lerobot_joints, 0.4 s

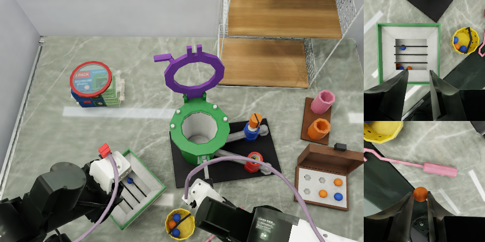R joints 71 72 51 -50 9 14, 92 -88 101, 25 25 -93, 82 -57 7, 21. L joints -44 41 52 -56 0 0, 143 170 204, 51 -49 -71, -68 -73 0, 31. Camera 6 -4 869, 43 5 -90, 5 -100 -3
{"right_j1.pos": 70.8, "right_j2.pos": 72.1, "right_j3.pos": 51.2, "right_j4.pos": -50.3, "right_j5.pos": 8.7, "right_j6.pos": 14.2, "right_grip.pos": 24, "left_j1.pos": -44.3, "left_j2.pos": 40.9, "left_j3.pos": 52.2, "left_j4.pos": -56.3, "left_j5.pos": 0.5, "left_j6.pos": 0.0, "left_grip.pos": 36}

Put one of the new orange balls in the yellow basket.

{"right_j1.pos": 79.9, "right_j2.pos": 77.5, "right_j3.pos": 56.5, "right_j4.pos": -44.9, "right_j5.pos": 17.1, "right_j6.pos": 30.0, "right_grip.pos": 22, "left_j1.pos": -44.3, "left_j2.pos": 40.9, "left_j3.pos": 52.2, "left_j4.pos": -56.3, "left_j5.pos": 0.5, "left_j6.pos": 0.0, "left_grip.pos": 36}
